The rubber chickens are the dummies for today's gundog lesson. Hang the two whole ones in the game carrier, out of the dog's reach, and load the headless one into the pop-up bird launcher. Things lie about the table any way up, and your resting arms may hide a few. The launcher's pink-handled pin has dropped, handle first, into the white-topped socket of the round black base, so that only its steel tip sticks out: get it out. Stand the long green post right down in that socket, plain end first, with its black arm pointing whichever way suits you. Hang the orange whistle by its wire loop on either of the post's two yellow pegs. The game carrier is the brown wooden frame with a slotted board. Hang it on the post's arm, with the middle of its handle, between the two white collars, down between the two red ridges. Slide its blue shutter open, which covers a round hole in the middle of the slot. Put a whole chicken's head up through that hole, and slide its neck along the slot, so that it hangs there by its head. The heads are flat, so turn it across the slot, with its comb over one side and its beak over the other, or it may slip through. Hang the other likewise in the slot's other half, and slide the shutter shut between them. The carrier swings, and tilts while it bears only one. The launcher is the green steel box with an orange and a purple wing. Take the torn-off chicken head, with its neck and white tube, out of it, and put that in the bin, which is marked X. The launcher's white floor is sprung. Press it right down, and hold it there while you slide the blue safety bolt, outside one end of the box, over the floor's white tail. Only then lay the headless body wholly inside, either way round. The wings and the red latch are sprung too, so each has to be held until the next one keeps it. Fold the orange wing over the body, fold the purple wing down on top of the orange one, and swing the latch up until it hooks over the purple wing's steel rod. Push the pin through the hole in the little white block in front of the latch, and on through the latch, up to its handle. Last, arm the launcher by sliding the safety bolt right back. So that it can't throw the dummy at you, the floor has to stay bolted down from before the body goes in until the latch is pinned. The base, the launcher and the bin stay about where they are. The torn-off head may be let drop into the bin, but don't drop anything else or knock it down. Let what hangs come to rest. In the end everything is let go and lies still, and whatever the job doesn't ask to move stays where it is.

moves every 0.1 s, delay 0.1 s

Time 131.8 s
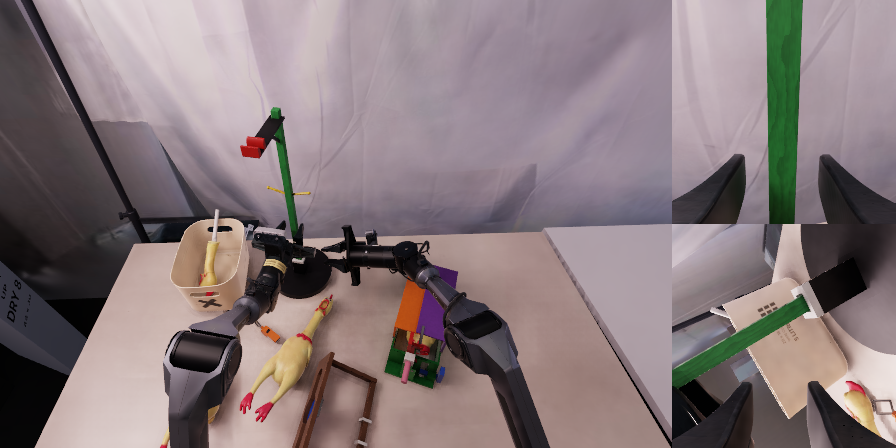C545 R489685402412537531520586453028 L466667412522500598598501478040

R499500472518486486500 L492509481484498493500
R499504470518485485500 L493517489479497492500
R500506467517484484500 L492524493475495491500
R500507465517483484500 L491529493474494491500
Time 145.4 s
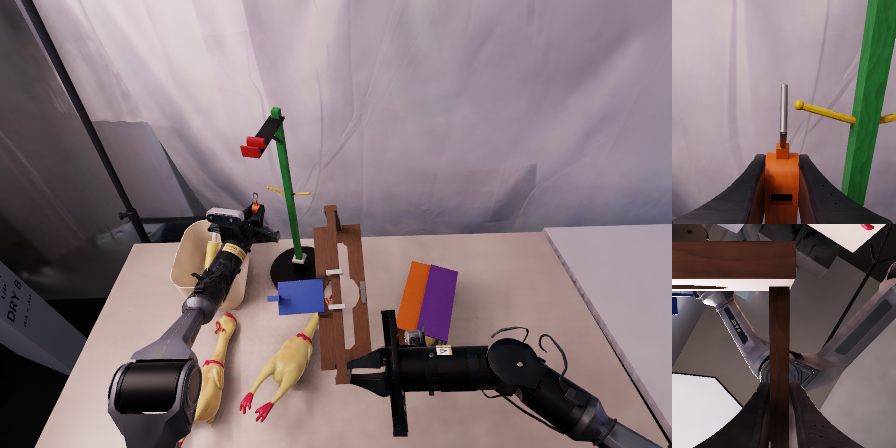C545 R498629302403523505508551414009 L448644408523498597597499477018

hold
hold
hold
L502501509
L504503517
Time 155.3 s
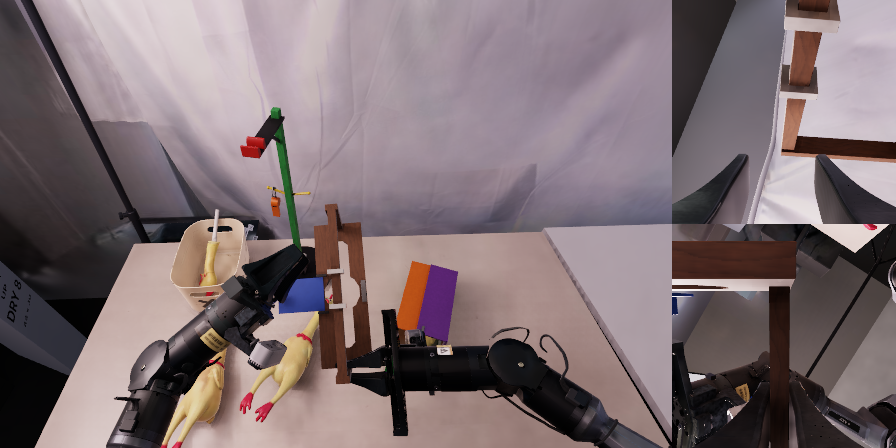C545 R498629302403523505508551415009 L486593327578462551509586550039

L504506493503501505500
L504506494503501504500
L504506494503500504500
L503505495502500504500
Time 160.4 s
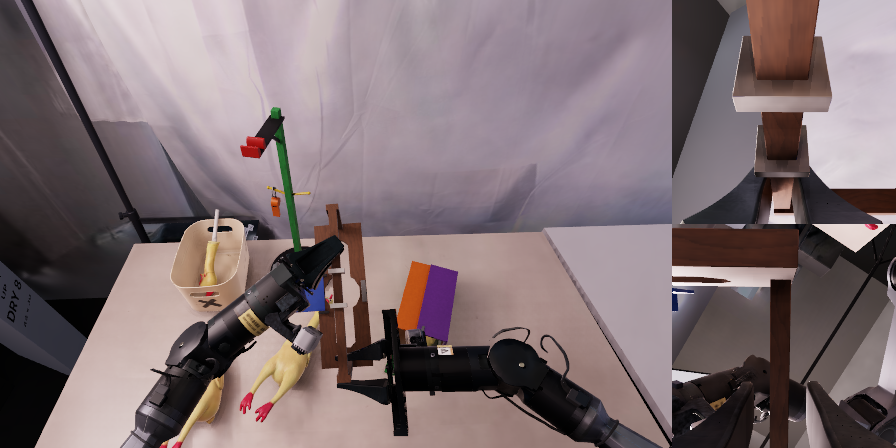C545 R498628302403523505507552415029 L498592332579465550505585553012

L499498498
R514498498 L499498498
R529495497 L500498498
R539495494500499498500 L500498498
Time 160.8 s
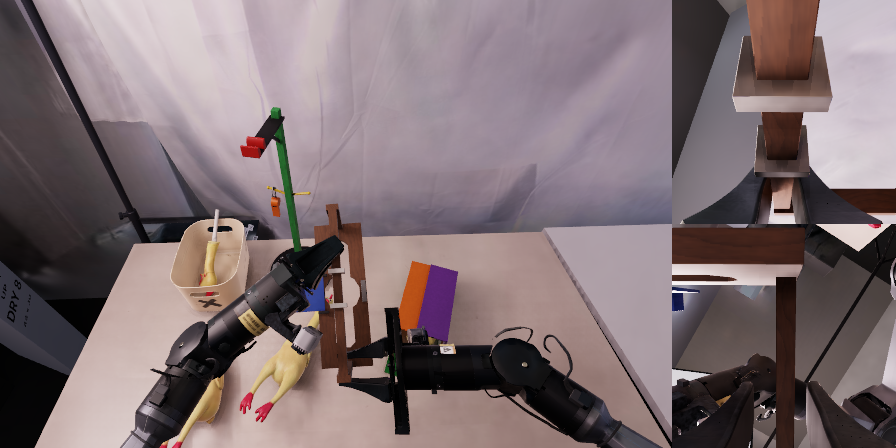C545 R502626303402521507505552415029 L498592332579465550505585553012

R542498491500498497500 L500499498
R528503492499498497500 L492494511498493500490
R514506494499498497500 L484489524497486500490
R505508497499499498500 L484489524496486500490
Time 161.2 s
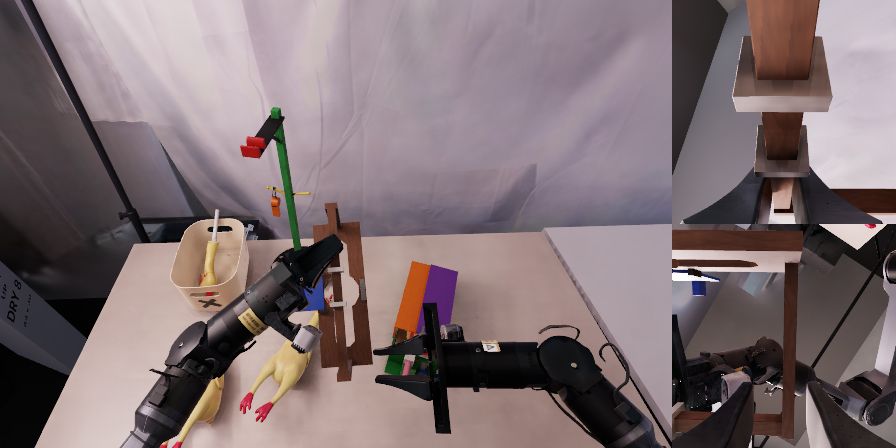C545 R512623301402522505507552415029 L497591334576465554502585552012

R503508499 L481489527495484500490
R502508500 L477489532493482499490
R502507500 L481492527494485499490
R501506500 L479494530492484498490
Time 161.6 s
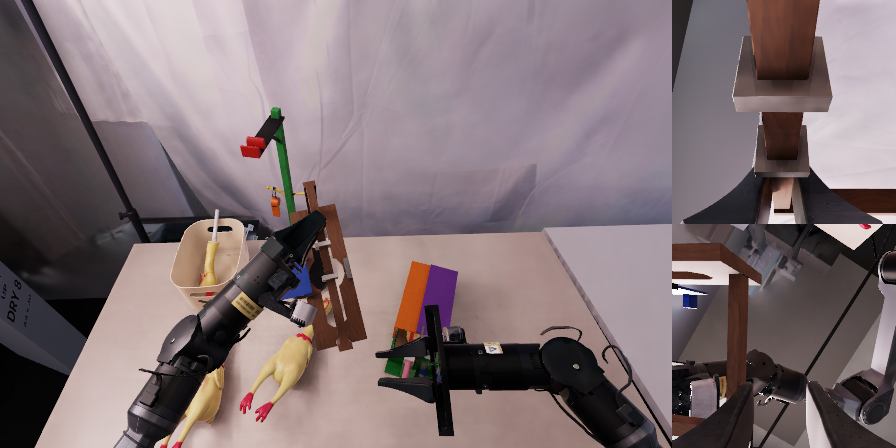C545 R513624301403522506507552415029 L491586341567467566495587549012

R501504499 L476494533490482498490
R500502499 L480496528492485498490
R493509510503499493531 L478496526492485497490
R485517520505498487531 L477495527492484496490
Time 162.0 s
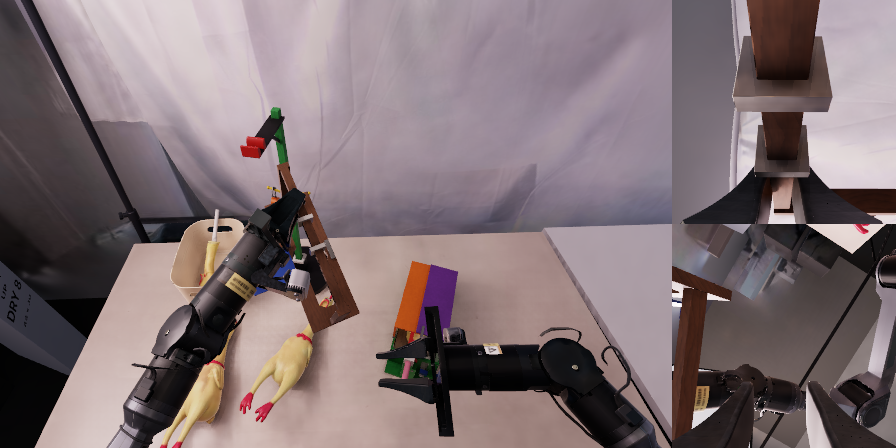C545 R513626301403524506508552415043 L483583350552471580488591540012

R485516521505499487516 L479495524492486496490
R482520526505500486500 L478495523492485496490
R480523530505501486500 L476495522492485496490
R481521529506501487500 L477496521493486495490
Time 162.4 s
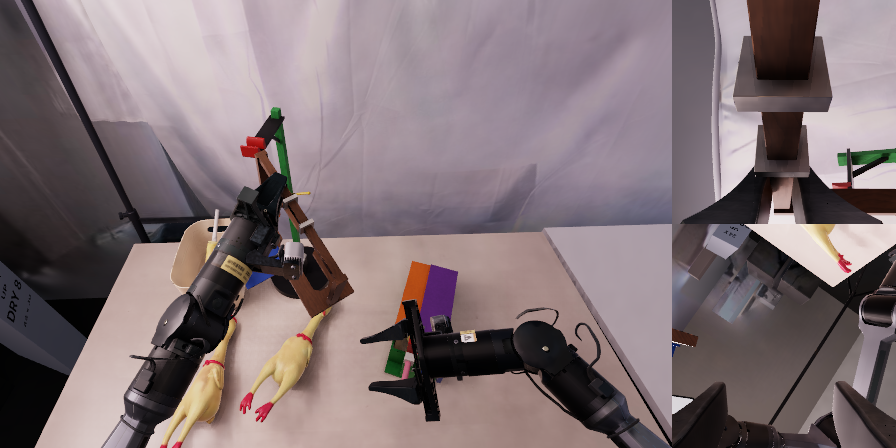C545 R508633308409540505520555419059 L475580356536475590486594532012

R481523531506502487500 L476496520493486495490
R480525532506502486500 L475496520493485495490
R480526532506502487500 L474495519493484496490
R481527532507502487500 L473495518494484495490
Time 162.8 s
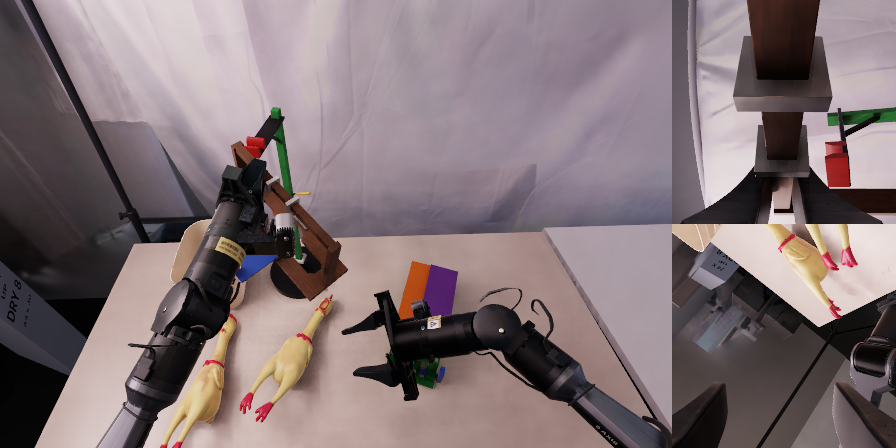C545 R502642317416554508530556423059 L467578362520480596488597523012

R481528532508503487500 L473495517494485495490
R481529533508503487500 L473495516495485495490
R486519524506502492500 L481497512496489497490
R486519524506502492500 L481498511496489497490
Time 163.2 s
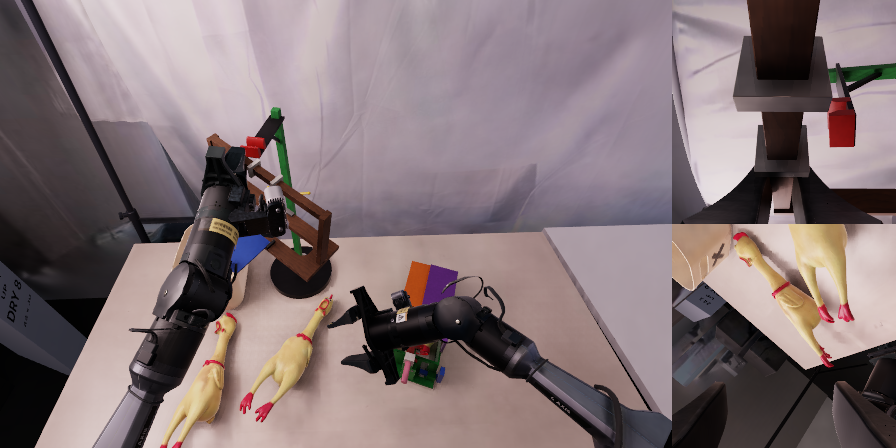C545 R497652325426566513538557427059 L459576366504484599490598517012

R484522525507501491500 L478498512496487496490
R482527529509501489500 L474497514496485496490
R486520523507501492500 L480498510497488497490
R487520523507501492500 L481500510497488497490
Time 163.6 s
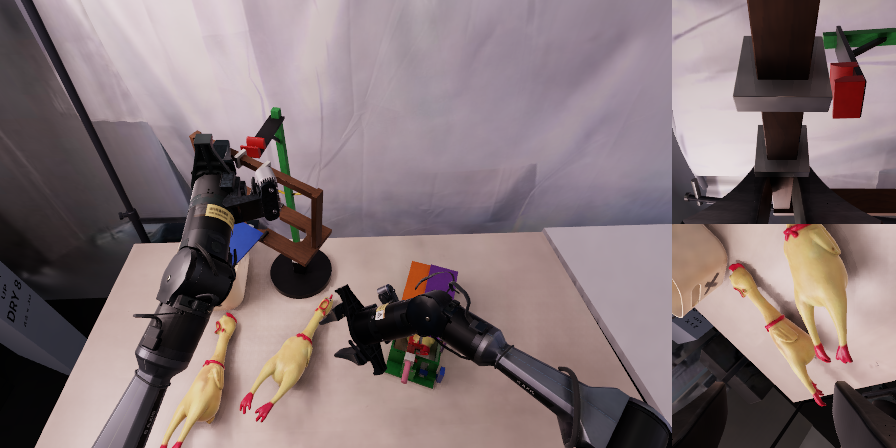C545 R494661332434573517545556431059 L453575369491488599492599511012

R486523525508501492500 L480500512496487496490
R484528529510500490500 L478501514496485496490
R487521522508500493500 L483501510497489497490
R487521521508500493500 L486505511496488497490
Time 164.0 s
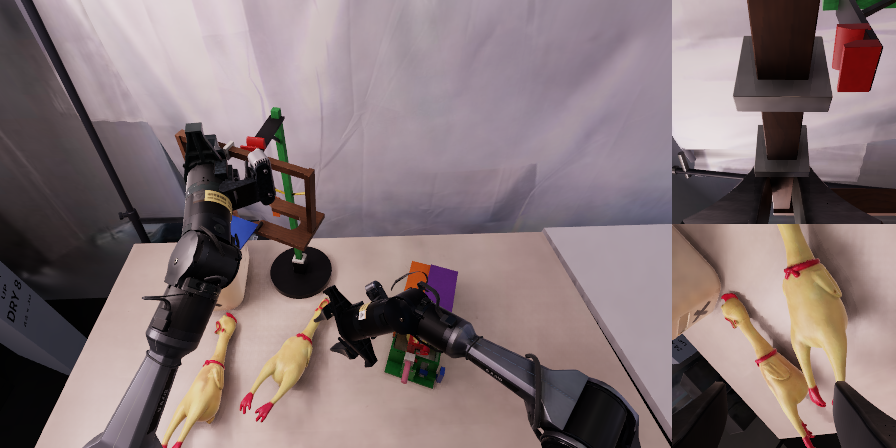C545 R491670339443579522552556435059 L447575373478493597495600506012

R486524523509499492500 L487508513496487496490
R485529527510499490500 L487510516495485496490
R488521520508499493500 L491509512496489497490
R489522520508499493500 L494505506498493499490
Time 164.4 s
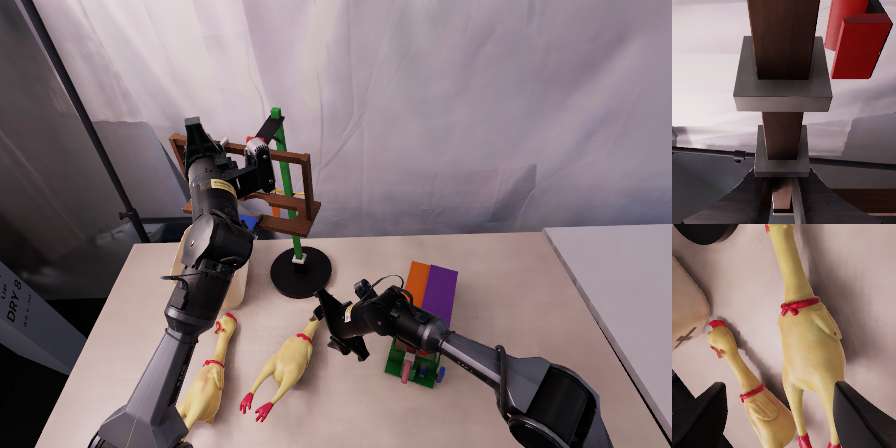C545 R489679345450583527558554439059 L444577376467499594498600501012

R488525522509498493500 L496500501500496500490
R487528524509497492500 L498497500
R488522518507497494500 L498497500
R490518515507498495500 L498498500
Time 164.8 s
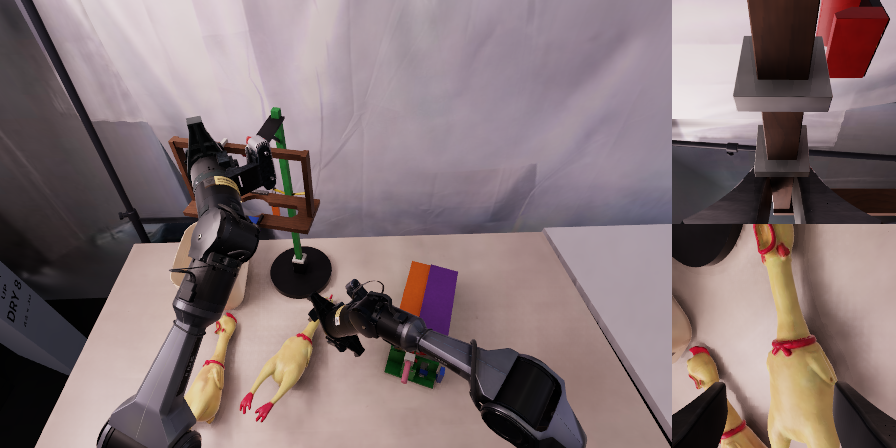C545 R488689351460586532566551445059 L443578377463500593499600500012

R490515513507498496500
R490514513506498496500
R490513511505498497500
R491510509505498498500
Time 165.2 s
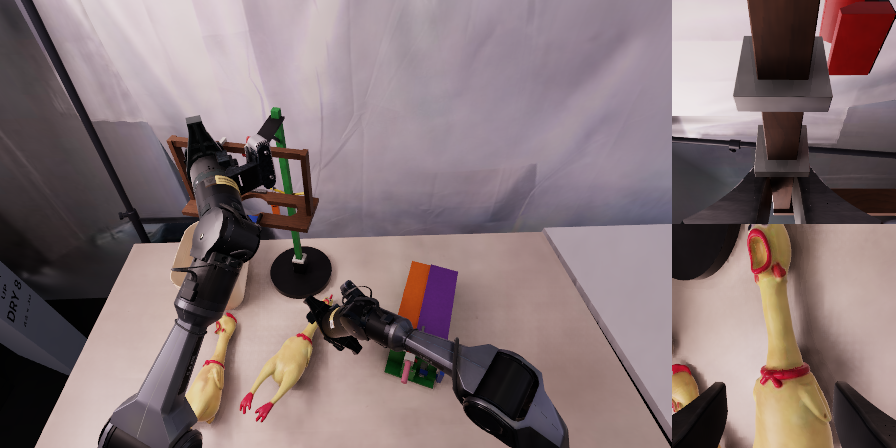C545 R487695355465587535571549449059 L443578377462499593499600500012

R491507507504498498500
R490505507504498499500
R490505506504498499500
R492506505503498499500
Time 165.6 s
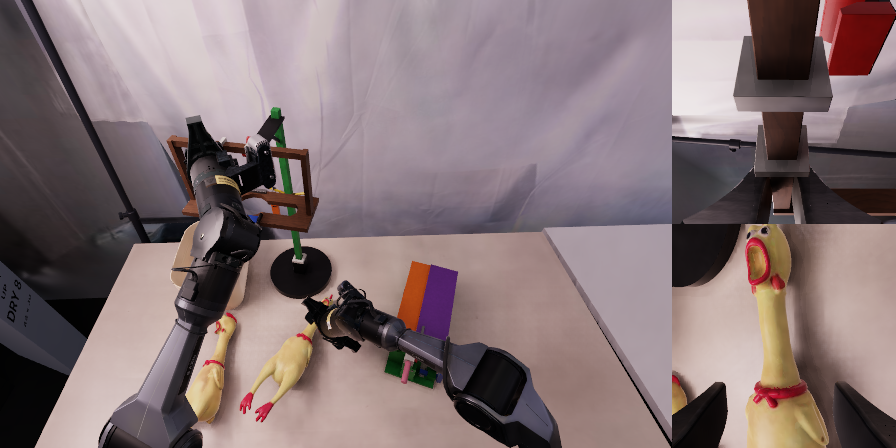C545 R487698357467587536573548451059 L443578377462499593499600500012

R492506505503499499500
R491503504503499500500
R491501503503499501500
R491499501502499502500
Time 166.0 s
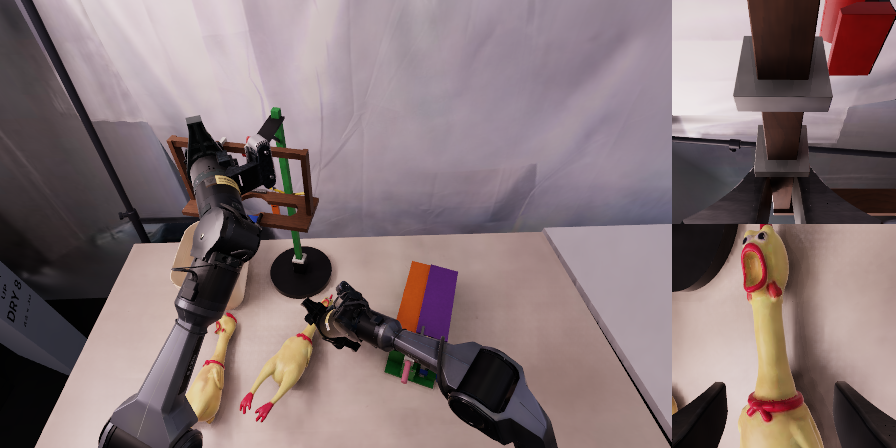C545 R487700358470588538574546452059 L443578377462499593499600500012

R491498501502499502500
R491498501502499502500
R491498501502499502500
R493498501
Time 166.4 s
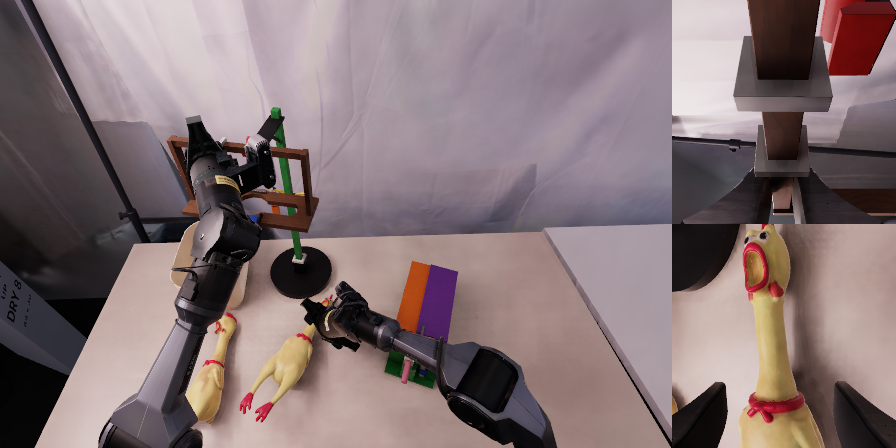C545 R486700358469587538574547452059 L443578377462499593499600500012

R495499501
R498499500
hold
hold
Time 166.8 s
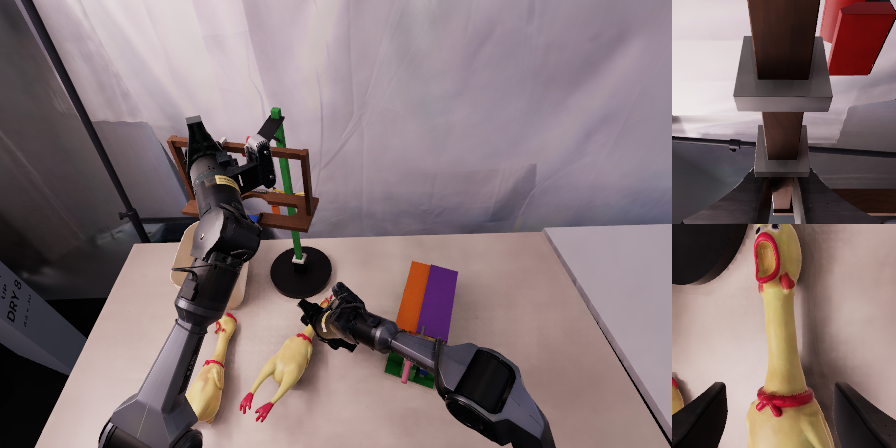C545 R484700358468586539574548454059 L443578377462499593499600500012

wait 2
L502502508
L503504515
L504506521500501500490
L505506522
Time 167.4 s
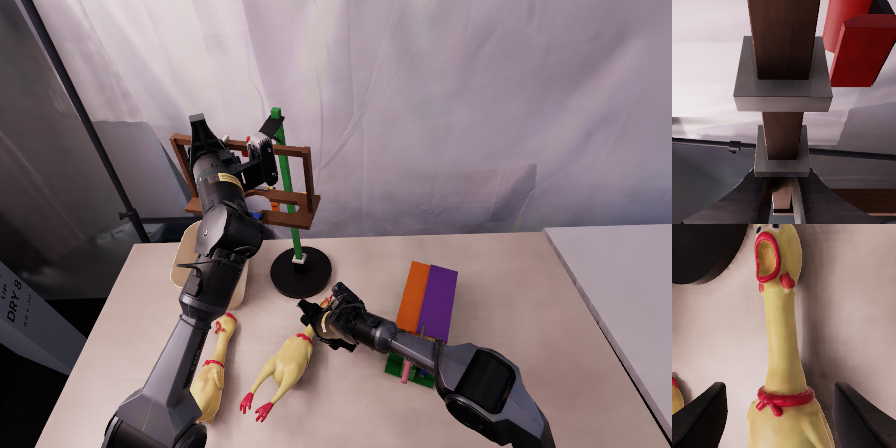C545 R484700358468586539574549454059 L444578380462499593499600500012

L503504516
L503502514
L503500513
L503500512
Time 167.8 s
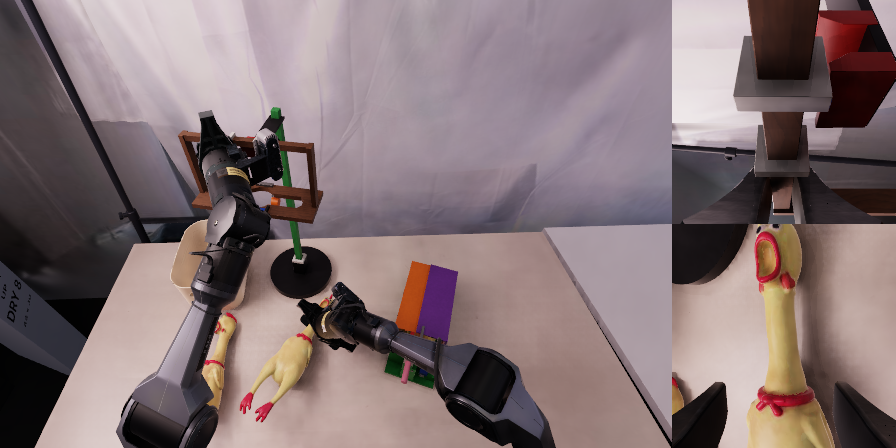C545 R484700358468586539574549454059 L445580386462499593499600500012

L502501509
L502502508
L502501508
L502500509
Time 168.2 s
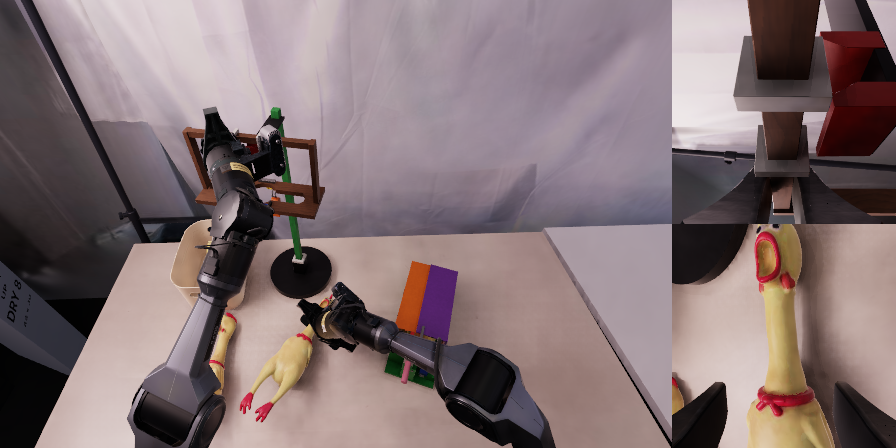C545 R484700358468586539574549454059 L446580388463499593499600501012

L501501510
L500502508
L499502505
L499502502
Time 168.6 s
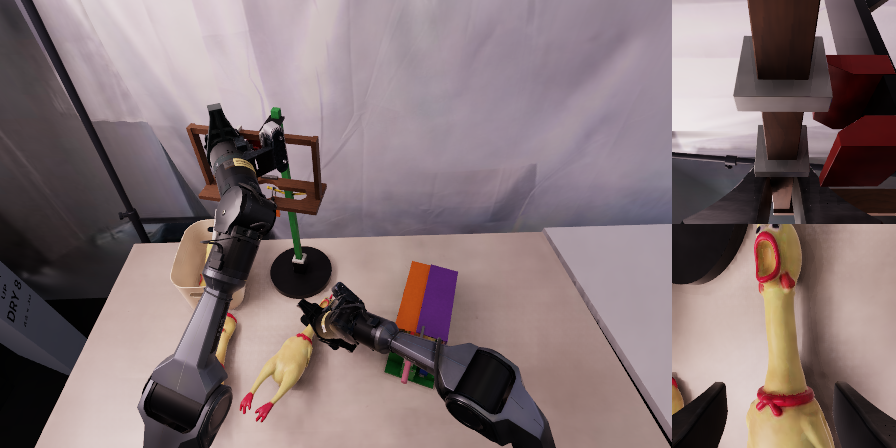C545 R484700358468586539574548454059 L446580391463499593499600501012

hold
L498501501
L498501501
hold
hold
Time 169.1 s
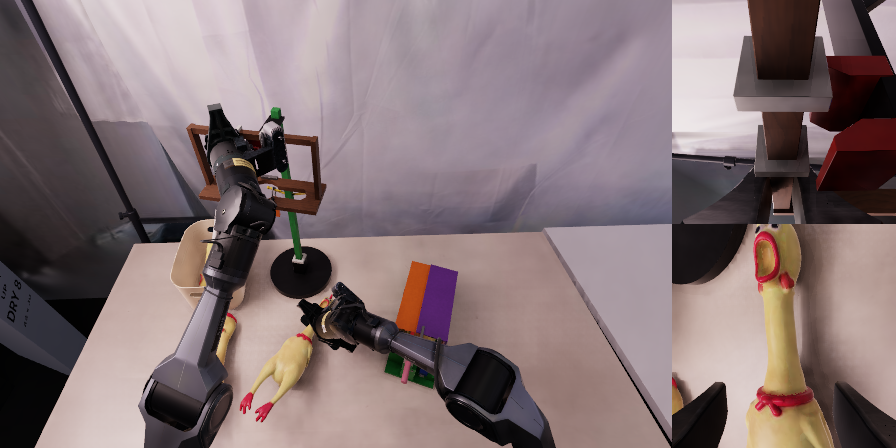C545 R484700358468586539574548454059 L446580391463499593499600500012

hold
hold
L502500499
L503501497
L503504497
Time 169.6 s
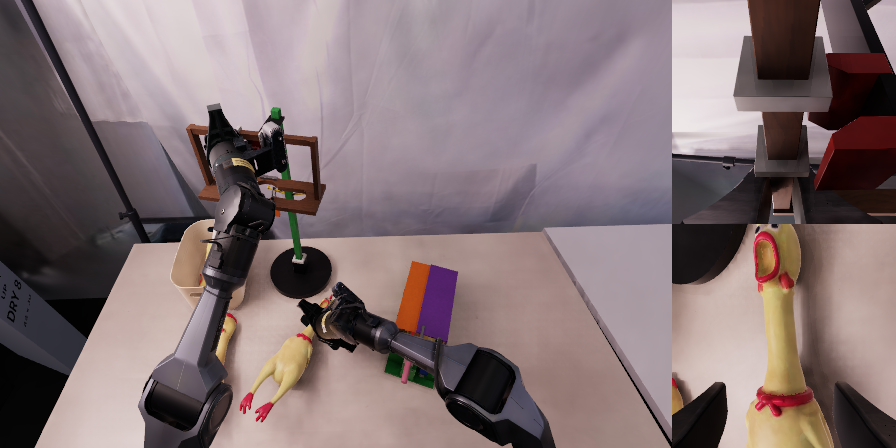C545 R484700358468586539574548454059 L446581391463500593499600500012

L502507497
L503506497
L503505498
L503503498
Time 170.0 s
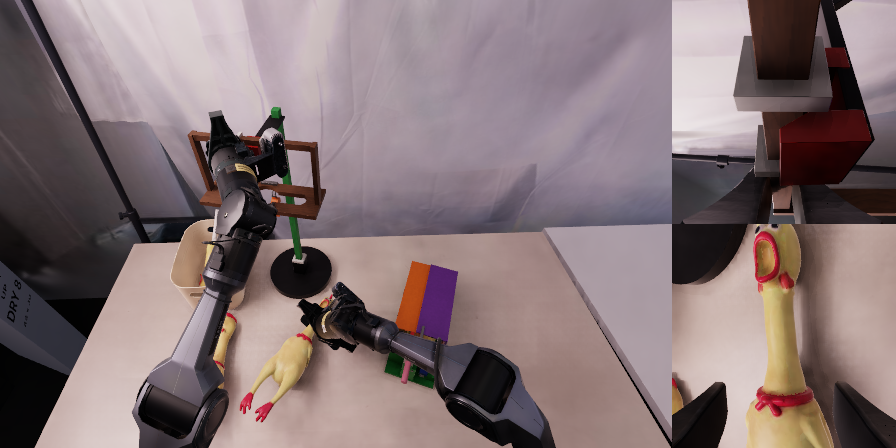C545 R484700358468586539574548454059 L446584391462501593499600499012

L503504498
L503504498
L503504497
L503501497
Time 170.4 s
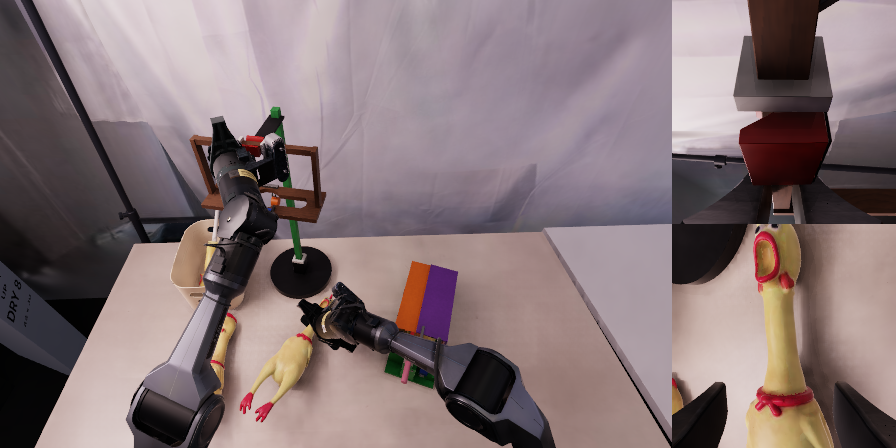C545 R484700358468586539574548454059 L446586391462500593499600500012

L503501498
L503501499
L503501499
L503501499
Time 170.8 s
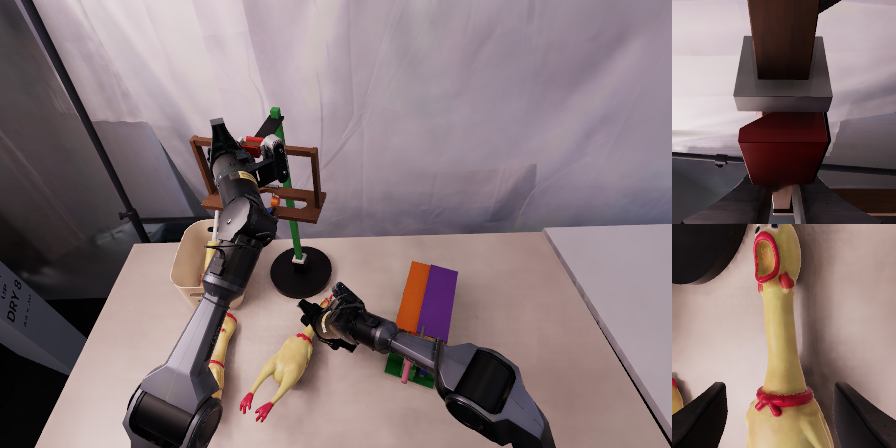C545 R484700358468586539574548454059 L446586391463500593499600500012

L503501499
L502501499
L502500500
hold
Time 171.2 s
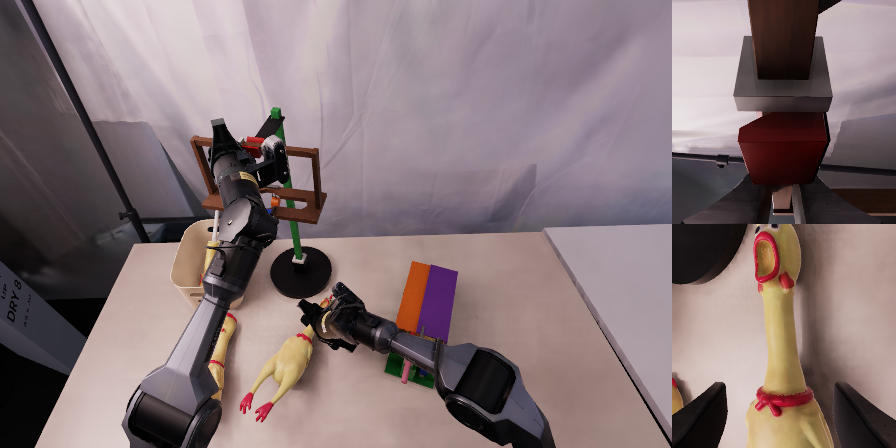C545 R484700358468586539574548454059 L446586390463499593499600500012

hold
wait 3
R494513505499499499488 L500501500500501500523
R487526510499498498488 L500501500500501500523
R488524509499498498494 L500501500500500500517
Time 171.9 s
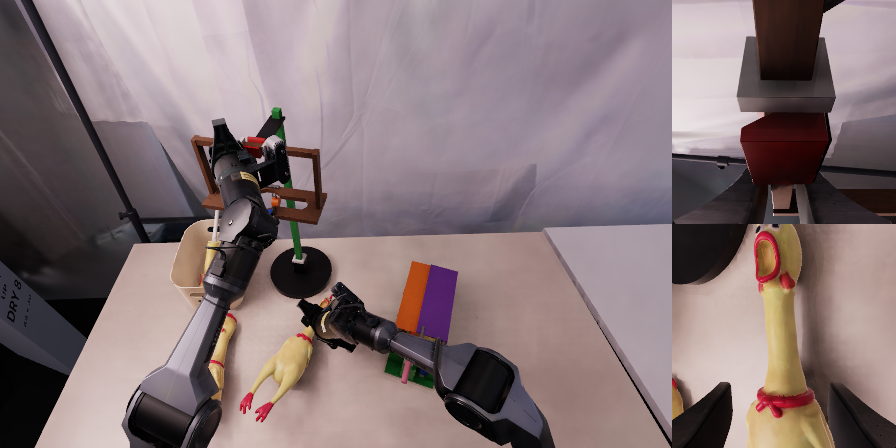C545 R483702359468587538575548454048 L447585390464498593499600501032

R488527510 L499503501
R487528512 L498504501
R486526513 L498504501
R488525512 L499503501
